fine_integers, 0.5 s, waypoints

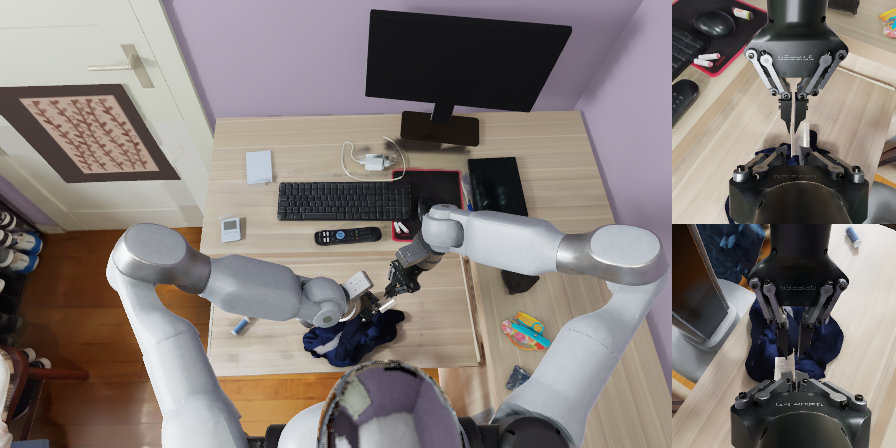R 380 -87 132, -20 38 -90, 88 47 0, 4. L 367 -64 127, 25 -47 -85, -88 -47 0, 15. Camera -9 42 1314, 46 0 -89, -4 -100 -1
37958,-8722,13217,-14139,-23562,-3193,445,36711,-6429,12714,23793,-14230,6845,1482

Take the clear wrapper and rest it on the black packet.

38329,-9547,13546,-14110,-23568,-3189,0,36556,-5898,13532,23793,-14230,6845,2004
